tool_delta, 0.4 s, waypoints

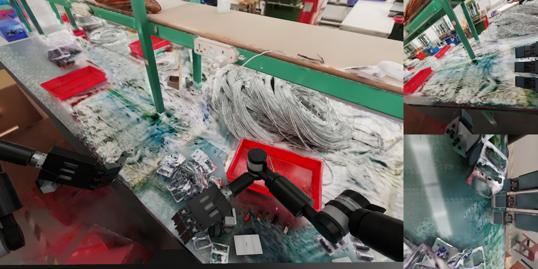R -6 754 233, -5 99 9, 100 6 -5, 48, tips -111 -57 136, -122 -127 132, -90 -138 132, -63 -152 127. L -424 570 421, -31 35 89, 95 5 31, 114, tips -111 41 144, -161 174 130, -136 197 129, -109 215 122. Base. Camera 768, -1 72 70, 100 1 0

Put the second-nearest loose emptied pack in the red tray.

R503497457499500500499t501501500i500500499m500500499r500500500 L500500500i500500500r500500500 B500500500
